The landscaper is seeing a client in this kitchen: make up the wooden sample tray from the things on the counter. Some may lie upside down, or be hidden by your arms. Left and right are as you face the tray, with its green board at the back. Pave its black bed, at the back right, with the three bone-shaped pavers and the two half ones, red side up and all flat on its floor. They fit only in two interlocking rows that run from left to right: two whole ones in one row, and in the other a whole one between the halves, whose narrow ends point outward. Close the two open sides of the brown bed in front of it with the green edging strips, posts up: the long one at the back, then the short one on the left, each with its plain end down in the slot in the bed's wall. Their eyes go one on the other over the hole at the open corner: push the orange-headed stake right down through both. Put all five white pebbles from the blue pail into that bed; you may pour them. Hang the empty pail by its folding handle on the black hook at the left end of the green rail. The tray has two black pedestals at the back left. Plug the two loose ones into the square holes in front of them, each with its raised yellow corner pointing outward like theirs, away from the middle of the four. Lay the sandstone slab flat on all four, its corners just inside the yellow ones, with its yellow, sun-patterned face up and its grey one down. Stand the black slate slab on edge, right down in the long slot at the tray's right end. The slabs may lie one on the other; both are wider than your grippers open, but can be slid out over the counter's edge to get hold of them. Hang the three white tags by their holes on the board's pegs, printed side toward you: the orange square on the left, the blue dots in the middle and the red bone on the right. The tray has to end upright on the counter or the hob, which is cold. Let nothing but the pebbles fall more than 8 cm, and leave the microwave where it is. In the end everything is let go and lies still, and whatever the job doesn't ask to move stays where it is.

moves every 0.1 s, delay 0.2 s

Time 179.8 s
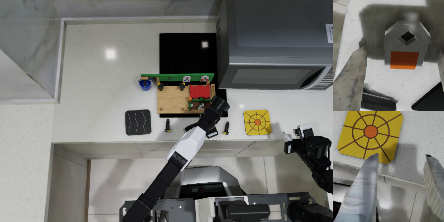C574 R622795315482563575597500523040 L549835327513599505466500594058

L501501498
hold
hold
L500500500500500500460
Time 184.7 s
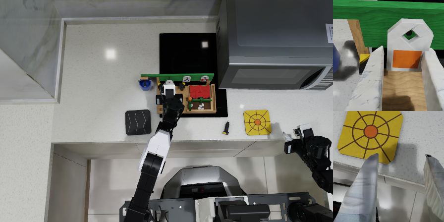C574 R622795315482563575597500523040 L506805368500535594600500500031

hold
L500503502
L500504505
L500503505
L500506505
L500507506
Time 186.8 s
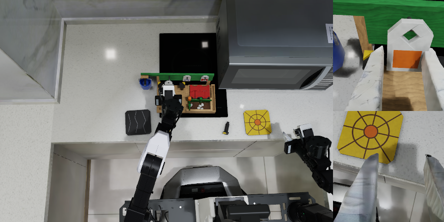C574 R622795315482563575597500523040 L505804367500534594600500500031

L501502503
hold
hold
hold
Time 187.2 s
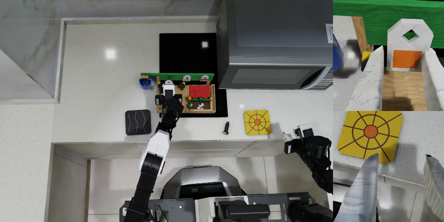C574 R622795315482563575597500523040 L506805368500534594600500500031

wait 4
L500502501
L501504503
L501504502
hold
hold
hold
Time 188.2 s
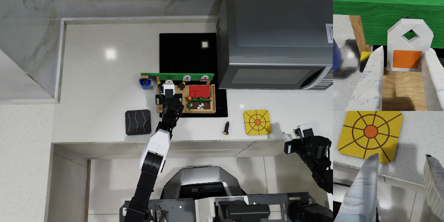C574 R622795315482563575597500523040 L506806368500534594600500500031

hold
L501500501
L501500502
L502500502
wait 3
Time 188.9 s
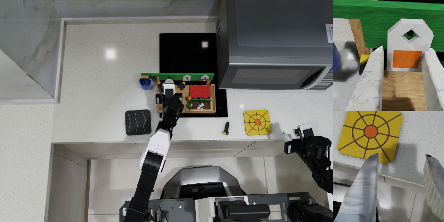C574 R622795315482563575597500523040 L506805369500534594600500500031

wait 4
L500501502
L500503505
L500504506
L499505507
L499504507
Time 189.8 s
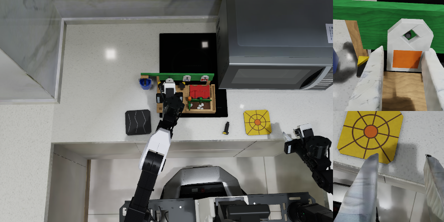C574 R622795315482563575597500523040 L506806370500534594600500500031

L500504507
L500504507
L500504507
L500502504
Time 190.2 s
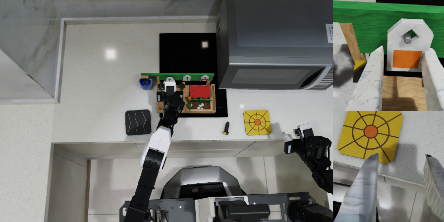C574 R622795315482563575597500523040 L507808373500534594600500501031

hold
hold
hold
L500501500500501500514
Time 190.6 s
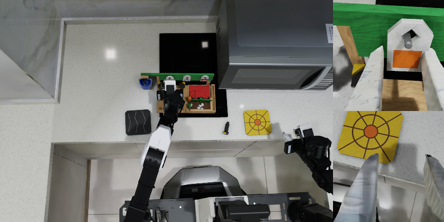C574 R622795315482563575597500523040 L507808374499534594600500501031

L500500500500501500511
L500501500500500500508
hold
hold
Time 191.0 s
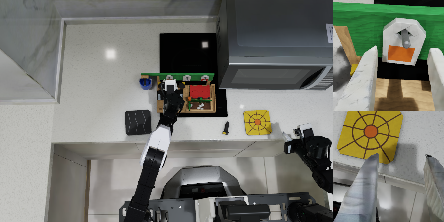C574 R622795315482563575597500523040 L507809374501534594600499500041

hold
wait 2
L500497492
L500494484
L499492478
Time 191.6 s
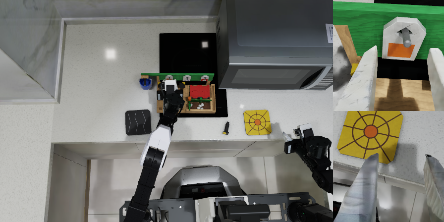C574 R622795315482563575597500523040 L507809373500534594600500500041

L501486478
L502490486
L502495495
L501498499
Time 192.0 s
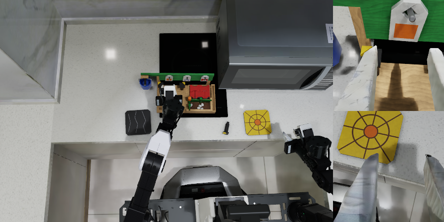C574 R622795315482563575597500523040 L506807366499535594600500500041

hold
hold
L501498499
L501498499
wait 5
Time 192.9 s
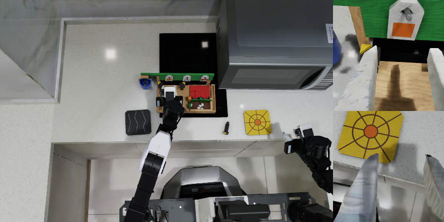C574 R622795315482563575597500523040 L506806366500534594600500500041

L506500495497505509528
L512500490495510517528
L523498483493518528515
L530498479491525536500
L536497477490529538500
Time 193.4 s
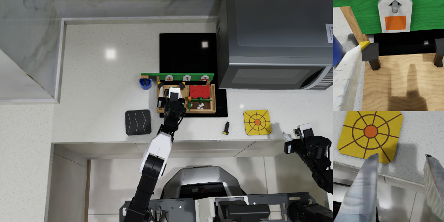C574 R622795315482563575597500523040 L510807362502542591596525486068

L537496477491531539500
L538498476492534539500
L539500476493536538500
L537501476493538536500
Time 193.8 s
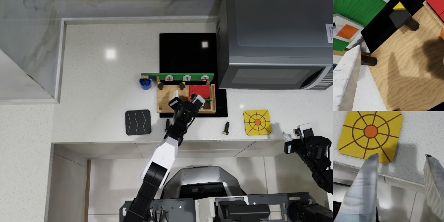C574 R622795315482563575597500523040 L524808353511560579551565444068

L537502475493539535500
L536504474495540534500
L537507473495541532500
L535513471493543531500
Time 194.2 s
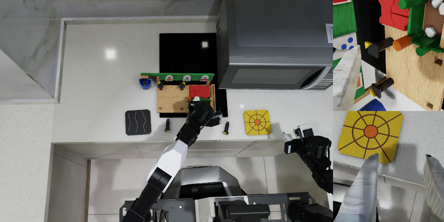C574 R622795315482563575597500523040 L538807343516574565476567430068

L534514471493544530500
L534515473494545528500
L536517473494546527500
L535518475494544524500
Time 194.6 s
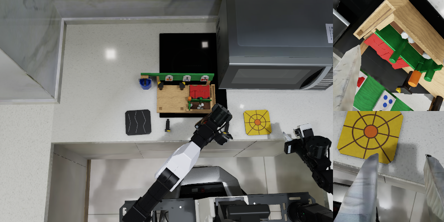C574 R622795315482563575597500523040 L551812332516587547414535463068

L534518476493542521500
L526517482495532515500
L521517486496522510500
L513517492497512506500
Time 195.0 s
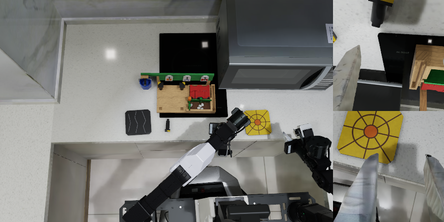C574 R622795315482563575597500523040 L564818323510594532402505517068

L509518496499504502500
L503513498
L501506499
L500502500
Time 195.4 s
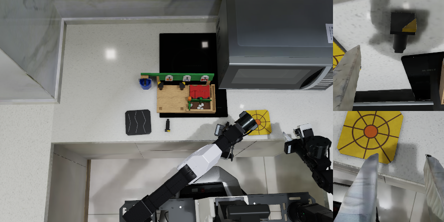C574 R622795315482563575597500523040 L567824320509595529404501527068

L500503500
L500503500
L499503500
L499502500
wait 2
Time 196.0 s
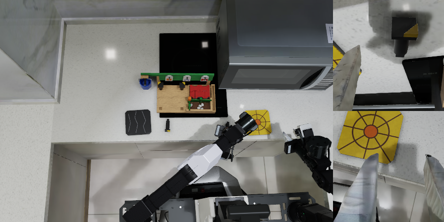C574 R622795315482563575597500523040 L567824320509595529404500527068

L501510501499500500482
L501519501500500500482
L501522501500500500490
L499520500
L500515501
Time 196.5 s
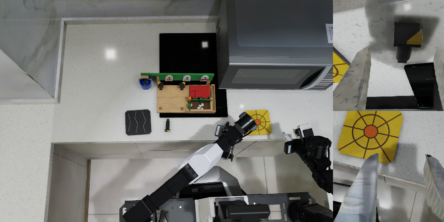C574 R622795315482563575597500523040 L568829321509595529404501527051

L500513501
L500508501
L500503500
hold
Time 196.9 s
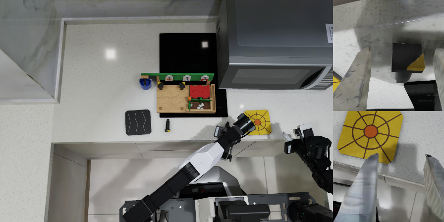C574 R622795315482563575597500523040 L568834321509595528404501527051

hold
hold
L500499500500500500460
L500499500500500500460
L500500500500500500465
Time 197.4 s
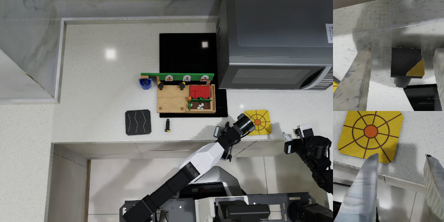C574 R622795315482563575597500523040 L568834321508596528404500527035

L500500500500500500477
L500500500500500500477
L500500500500500500477
hold
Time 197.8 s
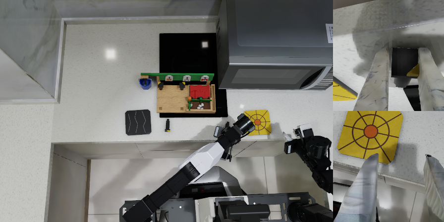C574 R622795315482563575597500523040 L568834321508596528404500527023

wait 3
L499487501500498499490
L498474502501496498490
L490469508504479490490
L484466514507464483490
L474470518507457479490
L471476518507455477490
